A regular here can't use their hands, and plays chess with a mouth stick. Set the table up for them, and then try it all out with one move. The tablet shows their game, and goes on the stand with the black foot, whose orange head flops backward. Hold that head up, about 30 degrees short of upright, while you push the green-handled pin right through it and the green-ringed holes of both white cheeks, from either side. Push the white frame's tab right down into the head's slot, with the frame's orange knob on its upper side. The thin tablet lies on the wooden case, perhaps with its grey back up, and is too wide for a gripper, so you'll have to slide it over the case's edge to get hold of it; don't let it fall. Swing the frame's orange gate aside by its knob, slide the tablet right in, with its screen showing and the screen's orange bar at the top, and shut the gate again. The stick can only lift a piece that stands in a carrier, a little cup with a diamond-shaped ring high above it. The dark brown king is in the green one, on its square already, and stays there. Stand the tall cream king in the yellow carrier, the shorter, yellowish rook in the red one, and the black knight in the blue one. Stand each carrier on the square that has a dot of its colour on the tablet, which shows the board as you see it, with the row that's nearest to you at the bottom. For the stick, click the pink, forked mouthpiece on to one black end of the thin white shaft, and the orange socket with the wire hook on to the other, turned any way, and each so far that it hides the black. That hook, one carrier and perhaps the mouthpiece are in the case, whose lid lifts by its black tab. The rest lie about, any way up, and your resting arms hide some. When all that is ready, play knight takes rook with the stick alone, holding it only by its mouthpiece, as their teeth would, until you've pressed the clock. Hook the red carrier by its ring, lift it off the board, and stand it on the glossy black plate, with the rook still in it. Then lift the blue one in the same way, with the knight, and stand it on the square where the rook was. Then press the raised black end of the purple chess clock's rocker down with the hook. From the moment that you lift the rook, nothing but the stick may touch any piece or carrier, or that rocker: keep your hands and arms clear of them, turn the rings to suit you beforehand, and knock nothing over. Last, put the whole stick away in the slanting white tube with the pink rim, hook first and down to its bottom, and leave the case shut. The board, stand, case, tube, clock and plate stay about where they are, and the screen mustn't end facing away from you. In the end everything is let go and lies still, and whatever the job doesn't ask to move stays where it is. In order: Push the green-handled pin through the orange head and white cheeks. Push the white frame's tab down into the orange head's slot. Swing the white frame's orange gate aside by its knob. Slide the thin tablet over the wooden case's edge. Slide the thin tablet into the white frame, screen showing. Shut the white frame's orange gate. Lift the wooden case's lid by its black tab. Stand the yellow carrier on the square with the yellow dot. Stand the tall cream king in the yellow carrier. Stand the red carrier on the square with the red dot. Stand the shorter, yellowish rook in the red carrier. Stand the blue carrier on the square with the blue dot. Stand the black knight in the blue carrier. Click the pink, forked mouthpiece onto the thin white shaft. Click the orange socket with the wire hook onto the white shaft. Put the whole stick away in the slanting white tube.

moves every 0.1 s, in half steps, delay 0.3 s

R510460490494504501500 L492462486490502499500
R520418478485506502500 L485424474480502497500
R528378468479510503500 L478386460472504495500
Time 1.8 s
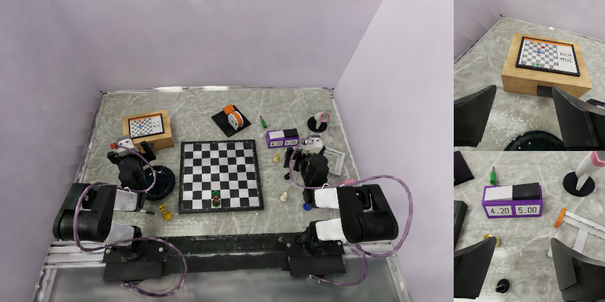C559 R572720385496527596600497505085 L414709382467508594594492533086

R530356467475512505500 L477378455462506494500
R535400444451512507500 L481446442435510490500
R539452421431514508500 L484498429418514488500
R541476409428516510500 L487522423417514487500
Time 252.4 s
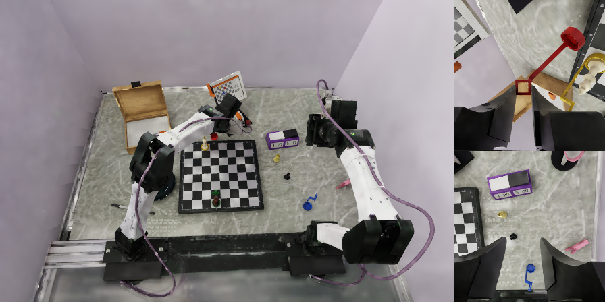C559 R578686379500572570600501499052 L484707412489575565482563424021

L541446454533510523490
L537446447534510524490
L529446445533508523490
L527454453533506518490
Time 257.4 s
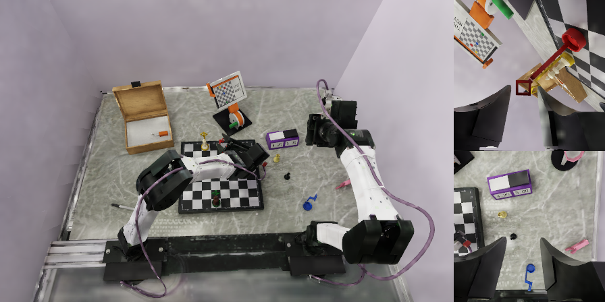C559 R578686379500572570600501499052 L500710390482549585450570449040

L500496500
L498496501
L498496501
L498496501
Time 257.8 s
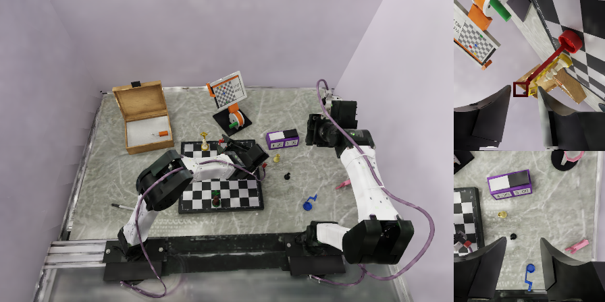C559 R578686379500572570600501499052 L500711390483550585450570449040

L500494500
L500494500
L500494500
L500494500
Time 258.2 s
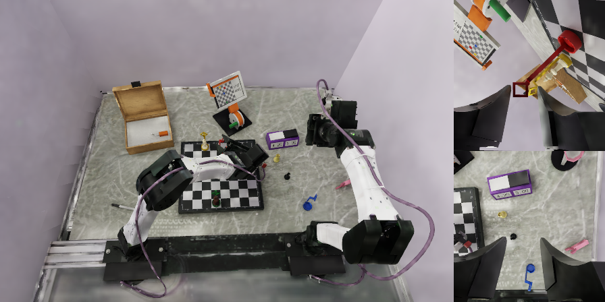C559 R578686379500572570600501499052 L500711390483550585449570449040

L500496500
R491522500504486503500 L504480482
R480544502506472503500 L508462461
R474564503507460505491 L511444441
R468566504513452507492 L514430426
R475534512515460506494 L507438443
R469530515520458507500 L499452469504492500500
R467530518524454505500 L488470491505490502500
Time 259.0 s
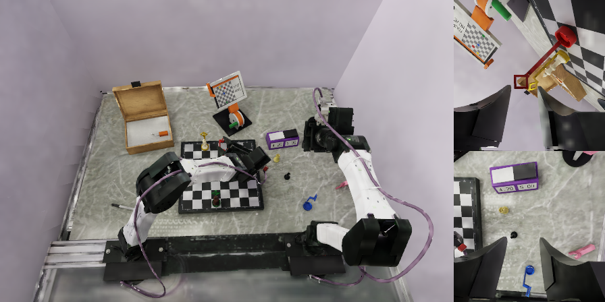C559 R575695377491573568600503509047 L502708385485551585448569449040

R462550514524448507495 L486480499505490504500
R460560511524446507495 L488480502505492502500
R459558513528444510493 L490480503505492502500
R457558517530444509500 L495482503507494501500
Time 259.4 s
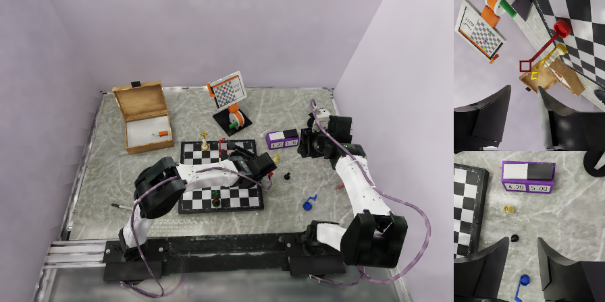C559 R572703378477569568596506527044 L504704378486552584448569449040

R468538516524458507500 L496488505504496500500
R468530516526460506500 L497496502
R472522516527464508500
R472530511524464507500
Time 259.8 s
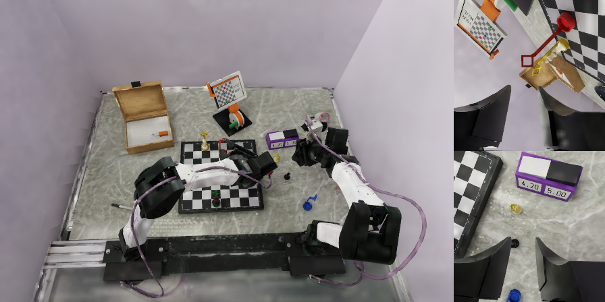C559 R567714377459563566588508547037 L503701378484550585449569449040

R479528503517472506500
R480520504516474505500
R481512503516476505500
R482518501513478507500
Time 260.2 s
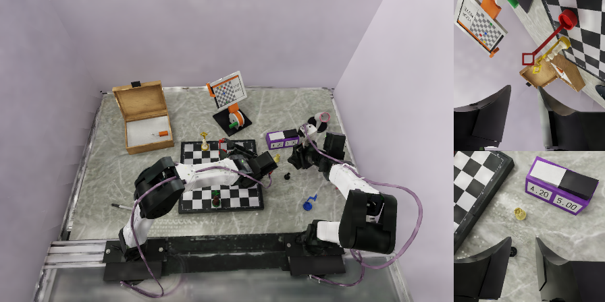C559 R565718379450557565581505558037 L503701378483549585449570449040

R482522496510480506500
R484522495508482507500
R484520495510482506500
R485518494510482506500
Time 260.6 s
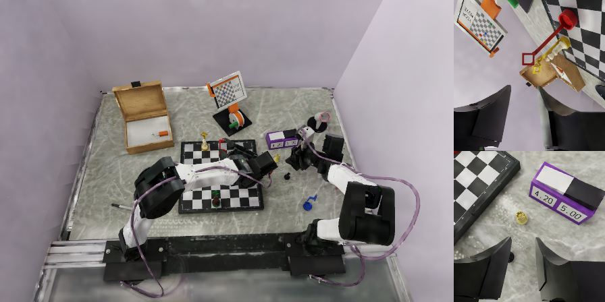C559 R563721380442552563575502566037 L503701378483549585449570449040

R487516493507484505500
R489510492505488504500
R490504494502490503500
R491504491502492503500
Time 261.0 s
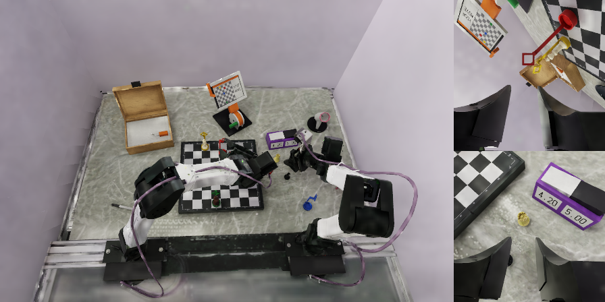C559 R561724380438549562571501570037 L503701378483549585449570449040

R492506490500492504500
R492506490500494504500
R492506490499494503500
R495506491
